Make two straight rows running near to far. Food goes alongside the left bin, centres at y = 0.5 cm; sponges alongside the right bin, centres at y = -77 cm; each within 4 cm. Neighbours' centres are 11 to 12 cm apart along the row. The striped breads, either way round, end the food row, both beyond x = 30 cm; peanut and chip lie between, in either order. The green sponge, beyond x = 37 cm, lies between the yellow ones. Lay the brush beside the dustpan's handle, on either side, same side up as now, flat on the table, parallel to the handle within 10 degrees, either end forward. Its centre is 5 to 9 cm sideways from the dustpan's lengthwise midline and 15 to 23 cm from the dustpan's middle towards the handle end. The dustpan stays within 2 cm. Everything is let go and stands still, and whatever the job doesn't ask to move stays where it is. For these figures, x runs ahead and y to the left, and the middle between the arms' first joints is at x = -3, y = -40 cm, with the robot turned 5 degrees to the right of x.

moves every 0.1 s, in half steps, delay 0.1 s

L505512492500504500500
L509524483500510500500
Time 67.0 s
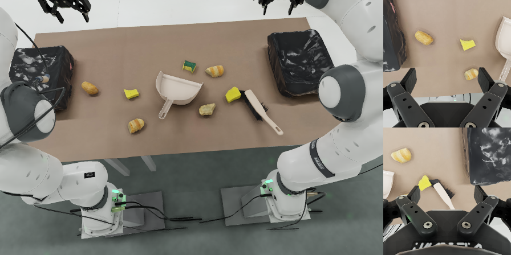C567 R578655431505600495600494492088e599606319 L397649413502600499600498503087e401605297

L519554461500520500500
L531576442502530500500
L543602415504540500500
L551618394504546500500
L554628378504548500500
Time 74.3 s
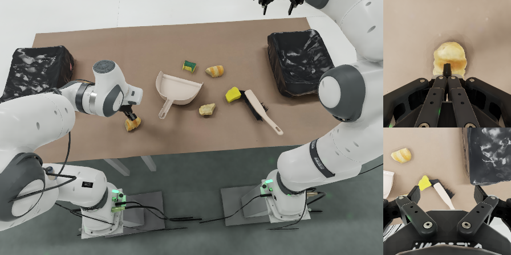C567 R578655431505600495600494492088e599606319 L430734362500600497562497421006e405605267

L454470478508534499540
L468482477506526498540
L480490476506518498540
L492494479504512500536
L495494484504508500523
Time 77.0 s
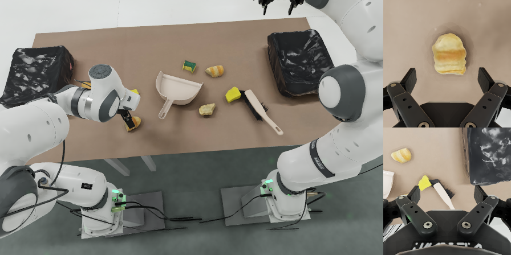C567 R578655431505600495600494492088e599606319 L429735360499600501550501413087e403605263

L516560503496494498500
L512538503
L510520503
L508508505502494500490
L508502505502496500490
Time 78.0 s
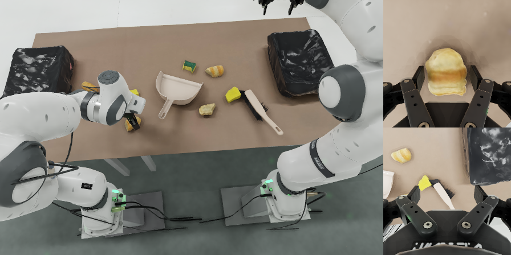C567 R578655431505600495600494492088e599606319 L432744361500600500552500414060e405604274

L496506500498500500460
L496490500498500500460
L498476498498500500460
L484458503500492500460
L469440508500482500490
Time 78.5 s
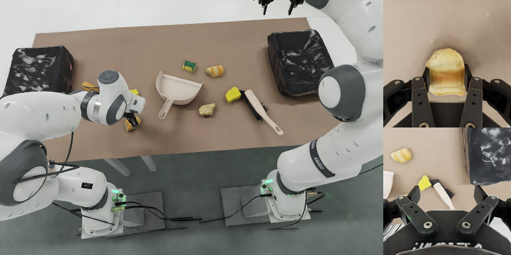C567 R578655431505600495600494492088e599606319 L432744361500600499553499415048e405604274

L459440509500478500490
L455442509502476500490
L466456501502484500490
L478468494502490500490
L489474489
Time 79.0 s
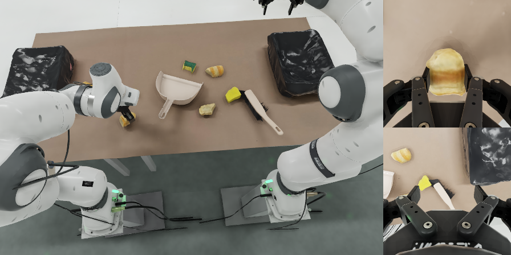C567 R578655431505600495600494492088e599606319 L427738364501600499562499422048e405604271

L493478487
L493478487
L493478487
L493478489
L496482494
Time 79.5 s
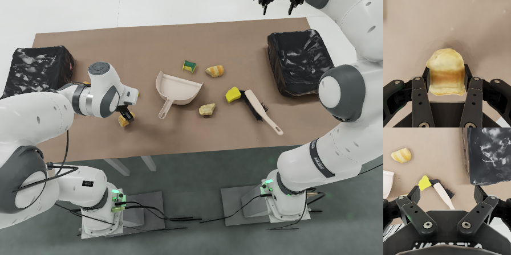C567 R578655431505600495600494492088e599606319 L426737364500600498564499423048e405604269

L498490494
L500498494
L500506494
L500508498
L500506502
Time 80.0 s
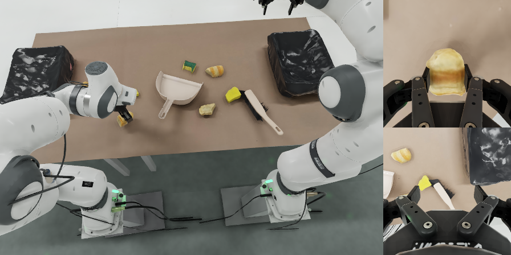C567 R578655431505600495600494492088e599606319 L425735362501600500563499423048e404605265

L500504506
L502502506
L502502506
L502502506
L502502506
L500504504
L500504502
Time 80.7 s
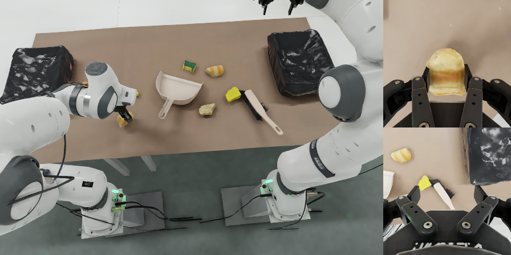C567 R578655431505600495600494492088e599606319 L425735363501600500564500423048e404605265

L500504502
L500504502
L488502505498492502490
L477500510498486502490
L448494520498468502490
L419488530500454502490
L390484542498438502490
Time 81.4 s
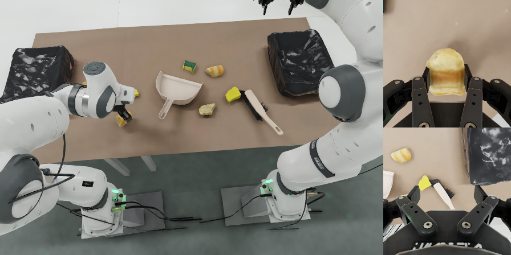C567 R578655431505600495600494492088e599606319 L422735364501600500571499429048e404605266

L374480546498428502490
L368480548498422502490
L366484548496420502490
L368490548494418500490
L368498548494418500490
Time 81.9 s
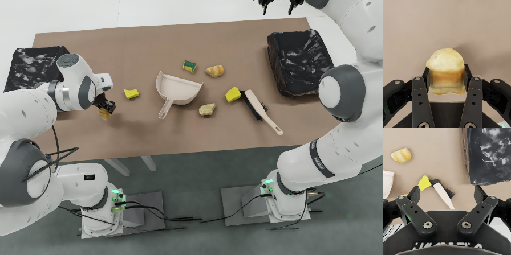C567 R578655431505600495600494492088e599606319 L400732371500600503595500470048e406604269

L380514545492426499490
L393526540492434499490
L427546530494456500490
L456562525496474500490
L479562516496488500490
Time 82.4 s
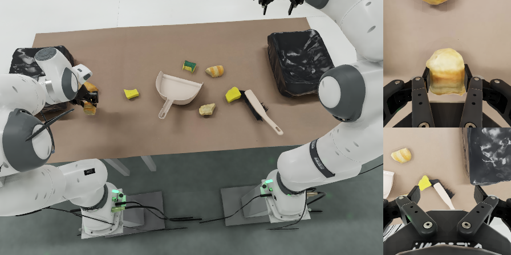C567 R578655431505600495600494492088e599606319 L381735377501600501599499512048e404603281

L489554509496494500490
L491532507
L489514507
L489500507
L489494507
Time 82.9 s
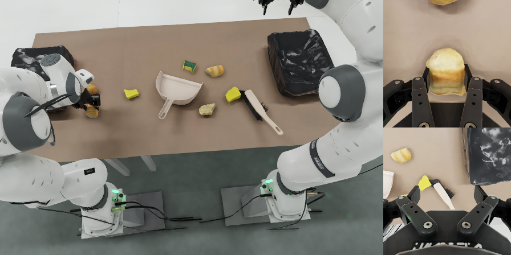C567 R578655431505600495600494492088e599606319 L380744378502600500599499516048e401604290

L490494505
L490496505
L492496503
L494498502
hold
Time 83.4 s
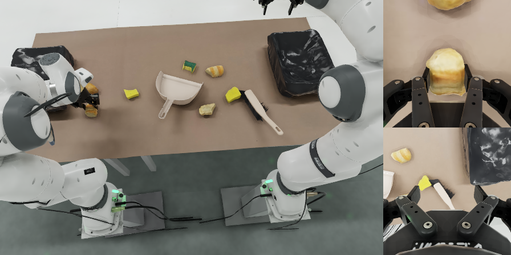C567 R578655431505600495600494492088e599606319 L379743379501600500599499516048e401604290

hold
L504502498
L504502498
hold
hold
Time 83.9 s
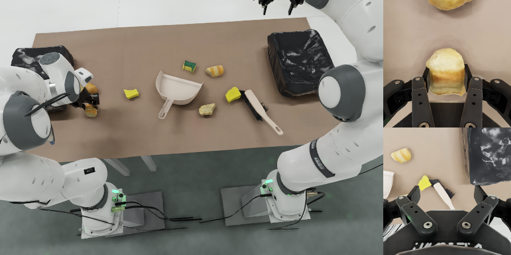C567 R578655431505600495600494492088e599606319 L379743379501600499599499516048e401604290

hold
hold
L500498500502500500514
hold
L500498500502500500507
hold
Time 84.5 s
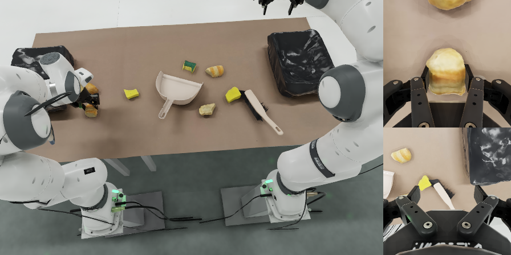C567 R578655431505600495600494492088e599606319 L379743379501600499599499516056e401604290

L500498500502500500505
L500498500502500500512
L500482500502500500523
L500464500502500500512
L512426499500496500511
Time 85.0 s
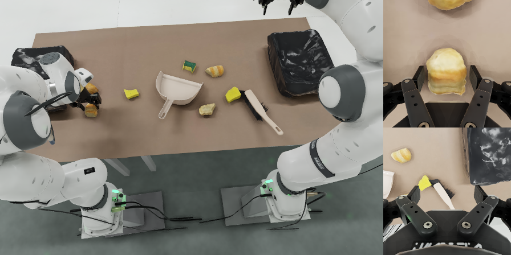C567 R578655431505600495600494492088e599606319 L379743379501600499599499516071e401604289

L525390492500492500500
L563366485500478500500
L600354480504466500500
L641372473504456500500
L663392467504450498500
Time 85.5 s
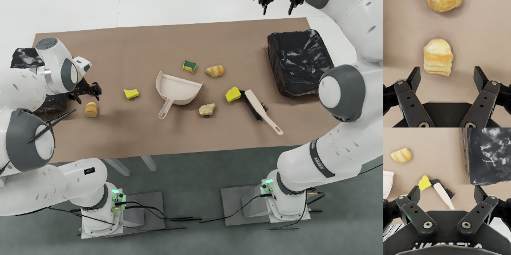C567 R578655431505600495600494492088e599606319 L386726380499600498596501527078e406604279

L673420464504446498500
L673438464502442496500
L671456465502442496500
L671464467502440494500
L671472467502440494500
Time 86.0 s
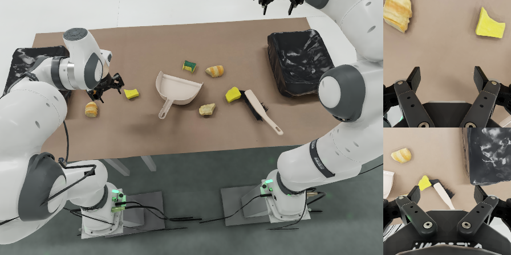C567 R578655431505600495600494492088e599606319 L416713376498600500580502560078e414606263

L673476468500440494500
L673482468500440494500
L673488468500440494500
L673496468498440494500
L673504470498440494500
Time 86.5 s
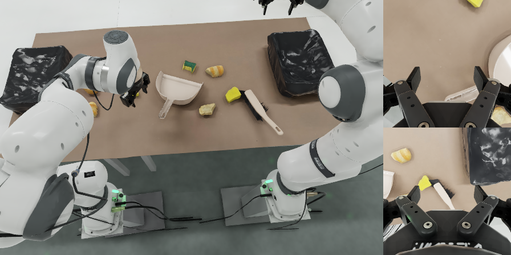C567 R578655431505600495600494492088e599606319 L448711371498600502551500586078e419608260

L675514472496440494500
L676522478495440492500
L676534484495440490500
L677544488495440488500
L661558491493446487500
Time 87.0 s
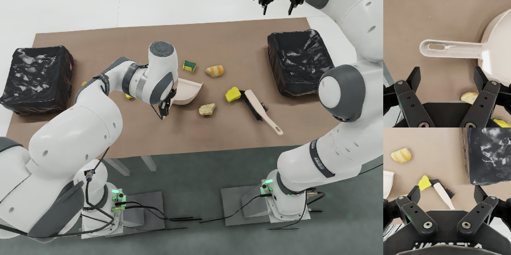C567 R578655431505600495600494492088e599606319 L478714365495600504514497599078e425609265

L635564495493456489500
L598546498491470489500
L568536501491482487500
L546532502491488487500
L528522502495494492500
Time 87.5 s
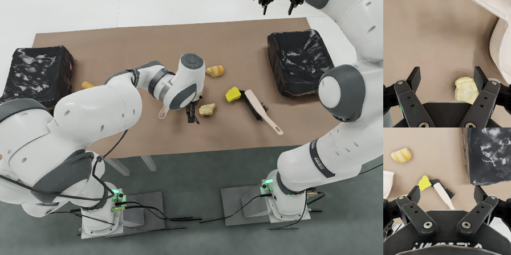C567 R578655431505600495600494492088e599606319 L498725364497600502490498599078e427608282

L516514499498496494500
L512504495
L513498493
L511500493
L509500491
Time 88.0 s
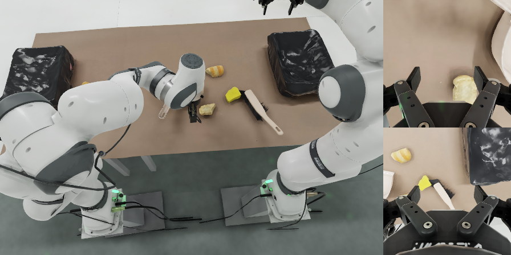C567 R578655431505600495600494492088e599606319 L500728365499600501488499599078e428608286

L509500491
L507500492
L504500494
hold
hold
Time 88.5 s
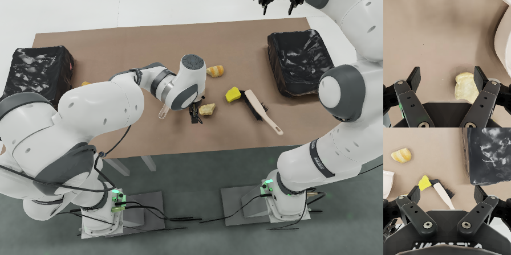C567 R578655431505600495600494492088e599606319 L501727364500600501488499599078e428608285

hold
hold
hold
hold
hold
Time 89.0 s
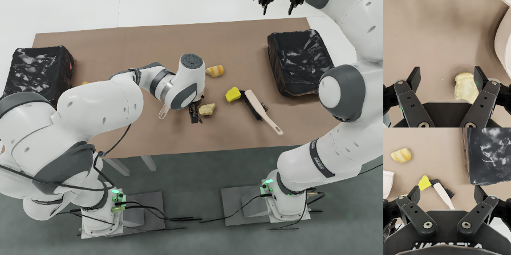C567 R578655431505600495600494492088e599606319 L501727364500600500487500599078e427608286

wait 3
L506486506
L511472513
L528440528
L543412540
L556396555
L563394567500502506500
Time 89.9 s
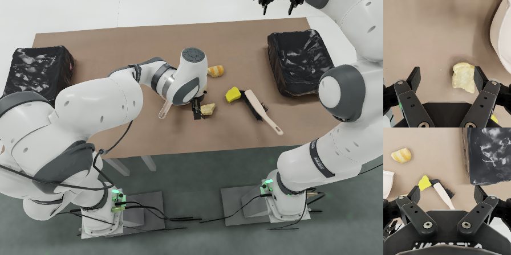C567 R578655431505600495600494492088e599606319 L505720366503600500487501599078e428608286

L560442573501502510500
L556496573505502514500
L540576557507500519500
L526638546506500521500
L511672533506500521500
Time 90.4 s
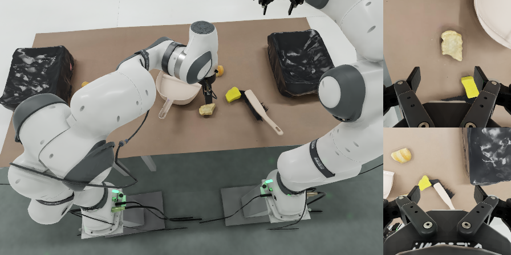C567 R578655431505600495600494492088e599606319 L516710375508600497488504599078e438613287

L504684530507500517500
L498662526507500515500
L492640521505500512500
L491604517503500510500
L493576513501500508500
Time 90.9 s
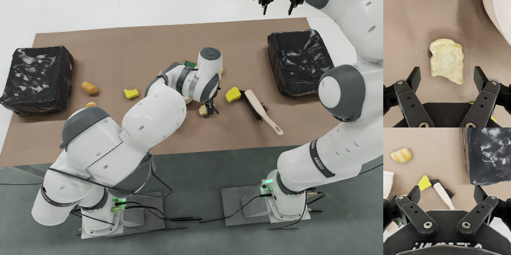C567 R578655431505600495600494492088e599606319 L518736378503600500488501599078e454624286

L493552511
L495536510
L495530510500500504493
L495528510500500504493
L495530510500500504487
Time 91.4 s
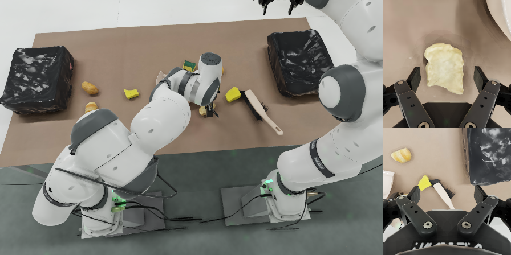C567 R578655431505600495600494492088e599606319 L518741378502600500488500599074e457627286

L493530508500500506494
L495528508500500506460
L497524508500500506460
L497522508500500504460
L499518508500500504460
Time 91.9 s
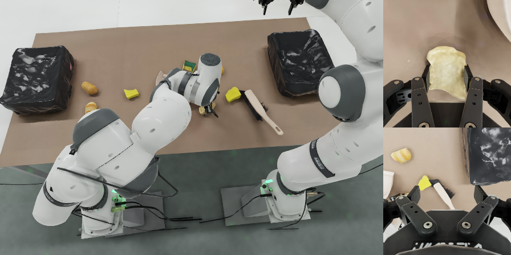C567 R578655431505600495600494492088e599606319 L517743378502600500488500599047e458628286

L500496506500500504460
L500474504500500504460
L498454502500500504460
L496434502
L492440499
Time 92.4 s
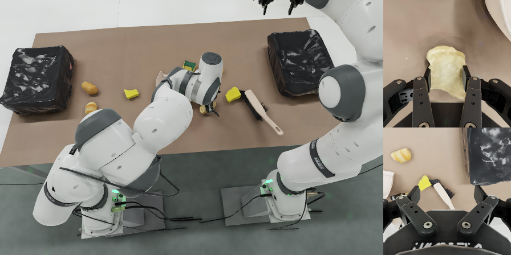C567 R578655431505600495600494492088e599606319 L518741379501600500488501599045e459628287

L490454495
L487470491
L485478489
L485478489
L485478489
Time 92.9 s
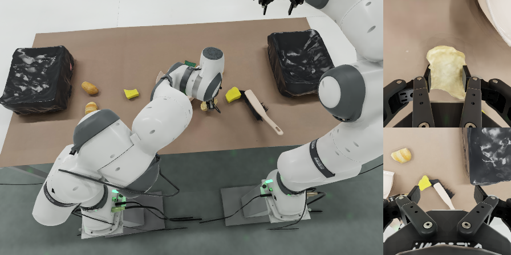C567 R578655431505600495600494492088e599606319 L519737381502600500489500599045e458628286

L487480489
L493484489
L495490492
L497494492
L496498496
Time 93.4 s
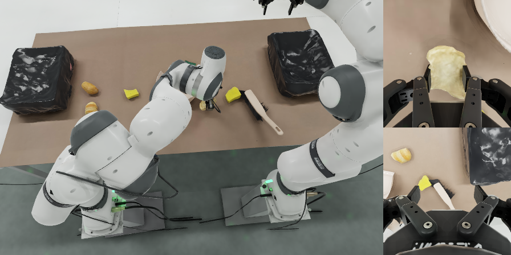C567 R578655431505600495600494492088e599606319 L518735380499600501488499599045e458627285

L496502496
L498504498
L500504498
hold
hold
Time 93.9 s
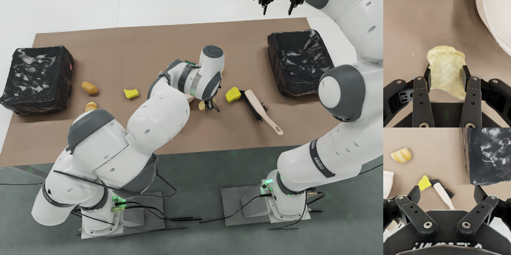C567 R578655431505600495600494492088e599606319 L517735379499600499488501599045e457626285

hold
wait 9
L498482502
L498462502
L494418504500502500490
L488378505500504500490
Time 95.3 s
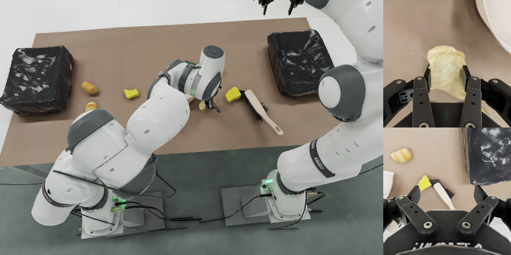C567 R578655431505600495600494492088e599606319 L517733380500600500488500599045e455625285

L451362514498514500490
L416362523496524500490
L375392534494536498490
L348422540494546498490
L332456541492552497490
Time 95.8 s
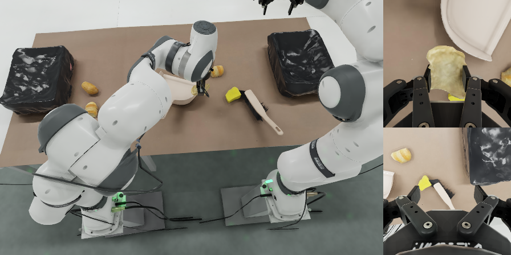C567 R578655431505600495600494492088e599606319 L505711387498600504500496600045e445617285

L331476537490554497490
L336490539492556495490
L340498544494556496490
L344504546494558494490
L346510548494558494490
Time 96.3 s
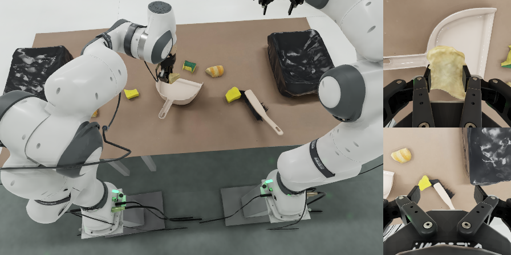C567 R578655431505600495600494492088e599606319 L471706398498600502532499595045e427609291

L345514552496556496490
L345516558498556496490
L345520560498556496490
L344522564498556496490
L344526566498554496490
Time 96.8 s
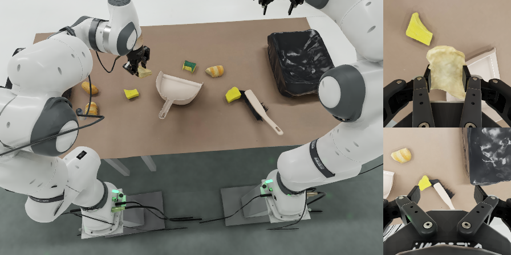C567 R578655431505600495600494492088e599606319 L440710408498600500562501578045e412606298

L342528570498554494490
L344532572499554492490
L342532576499554492490
L341534578499552492490
L341538580498552494490
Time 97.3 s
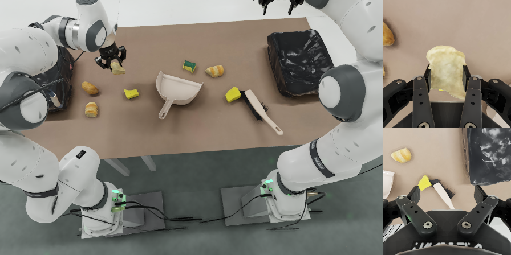C567 R578655431505600495600494492088e599606319 L409718419497600500585502553045e392609308

L343546580498550494490
L343552582500550494490
L358564575500546496490
L368574572500542496490
L409576557500530498490
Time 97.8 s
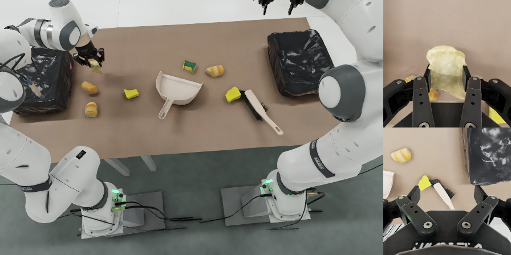C567 R578655431505600495600494492088e599606319 L379729430499600500597501524045e372619318

L442574544500518498490
L469556532500510500490
L480538525502506502490
L480512521502504504490
L479502516502504504490
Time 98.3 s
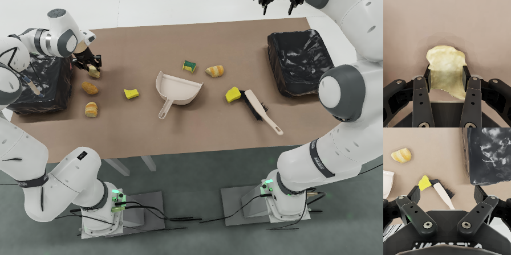C567 R578655431505600495600494492088e599606319 L373743434502600499599498515045e363628326

L479500514
L479500512
L477500512
L477500512
L479500510
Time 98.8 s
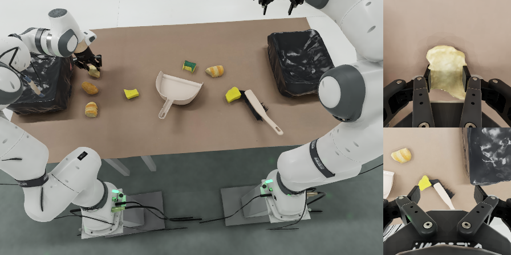C567 R578655431505600495600494492088e599606319 L372743435501600499599499514045e363629326

L483502509
L490502505
L494500502
hold
hold
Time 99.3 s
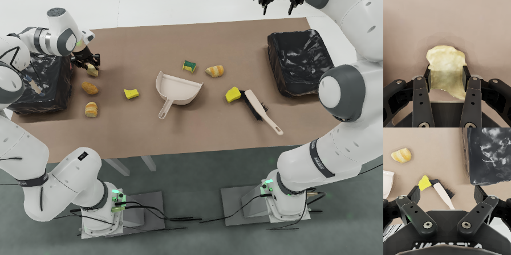C567 R578655431505600495600494492088e599606319 L370743436501600500599499513045e363629327

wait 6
L500500496
L500500496500498500514
L500500496
L500500496500498500507
hold
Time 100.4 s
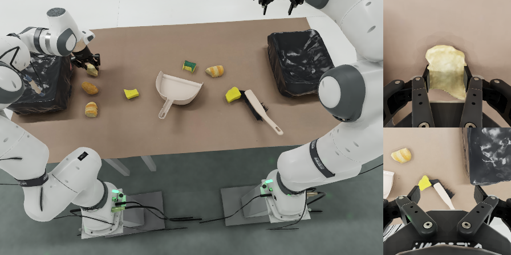C567 R578655431505600495600494492088e599606319 L370743436501600500599499513053e363629327

L502496500500498500505
L502492500502498502512
L502472502502498502523
L502454502502500502512
L508416503502500502511
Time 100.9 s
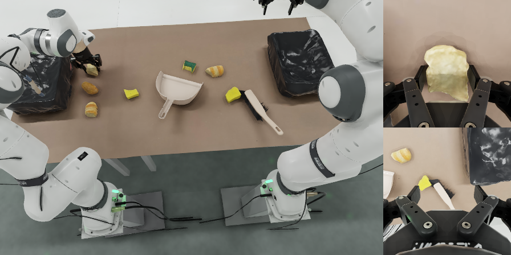C567 R578655431505600495600494492088e599606319 L370744436501600499599499513068e363629327

L512382499500502502500
L550374498502514502500
L589380497502528500500
L633408498504542500500
L661432497504552500500
